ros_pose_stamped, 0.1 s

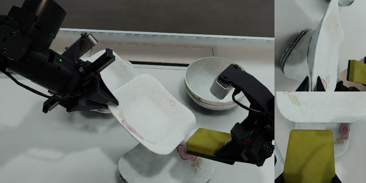R 256 -151 186, 4 55 -84, 81 -51 -30, 47. L 328 49 190, 15 -68 -72, 8 -72 69, 9. Camera -25 -28 609, 67 5 -74, 8 -100 0
right_pose: {position: {x: 0.2555, y: -0.1507, z: 0.1865}, orientation: {x: -0.855, y: -0.432, z: -0.147, w: 0.247}}
right_gripper: {position: 0.0471}
left_pose: {position: {x: 0.3276, y: 0.0491, z: 0.1899}, orientation: {x: 0.925, y: 0.064, z: 0.056, w: 0.371}}
left_gripper: {position: 0.0089}

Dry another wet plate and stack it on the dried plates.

right_pose: {position: {x: 0.2577, y: -0.1483, z: 0.1866}, orientation: {x: -0.857, y: -0.431, z: -0.150, w: 0.240}}
right_gripper: {position: 0.0024}
left_pose: {position: {x: 0.3209, y: 0.0428, z: 0.1978}, orientation: {x: 0.926, y: 0.054, z: 0.057, w: 0.368}}
left_gripper: {position: 0.0000}
